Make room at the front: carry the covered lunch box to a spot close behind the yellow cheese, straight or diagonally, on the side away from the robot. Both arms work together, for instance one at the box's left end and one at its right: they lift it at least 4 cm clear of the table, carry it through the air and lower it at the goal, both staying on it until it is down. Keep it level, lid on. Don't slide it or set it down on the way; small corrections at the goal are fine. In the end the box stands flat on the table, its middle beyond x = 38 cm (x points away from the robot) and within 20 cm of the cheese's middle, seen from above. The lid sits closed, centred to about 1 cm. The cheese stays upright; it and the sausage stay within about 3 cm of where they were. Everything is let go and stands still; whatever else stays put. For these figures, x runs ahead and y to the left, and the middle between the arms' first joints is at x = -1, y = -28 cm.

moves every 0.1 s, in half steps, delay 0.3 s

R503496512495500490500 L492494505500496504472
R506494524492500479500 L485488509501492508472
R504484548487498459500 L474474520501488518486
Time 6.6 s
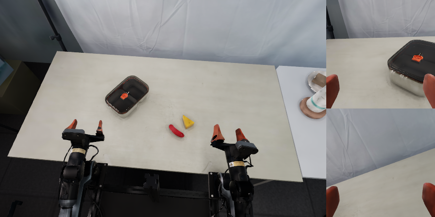C562 R568680329497507600592539500100 L423693342501519598600505498100

R499474568485492443500 L464460529504486526500
R485470587487482435500 L465450539504488530500
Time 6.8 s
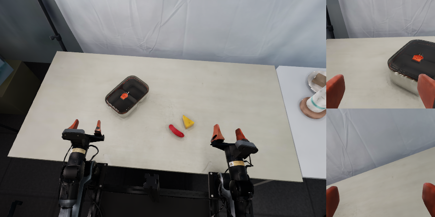C562 R568681329497510599593538499100 L423693342500519598600505499080

R472472601489476433500 L469448545505492534500
R453478614493466436500 L480456556501500534500
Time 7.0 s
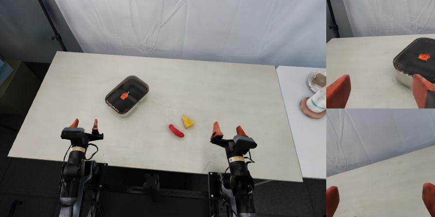C562 R568681333498516599596528498100 L421692344495520598599510503073

R441482621495460438500 L487464561499506532500
R426488628500454444500 L499480566494514529500
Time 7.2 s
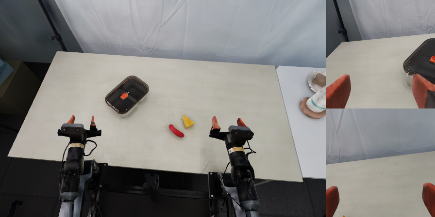C562 R567680340497522598599511501100 L418689347490520598598518507073

R414494633502450448500 L505494566492520523500
R404500632505446458500 L511506559489522517500
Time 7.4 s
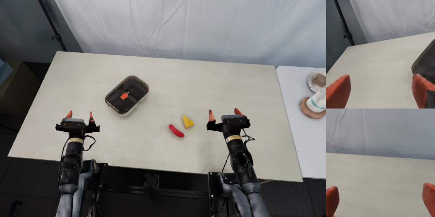C562 R564679350493527596599494509100 L416687351488520597596528507073

R431500586506462473500 L511506541492520507500
R428506582506462477500 L519514537490524501500
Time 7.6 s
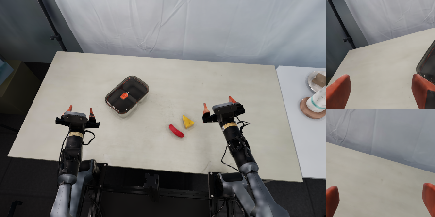C562 R559678360486530594595478521100 L416687356489522597593536503073

R415510595508458477500 L525526536486526495500
R399516614512448473500 L527536536481528493500
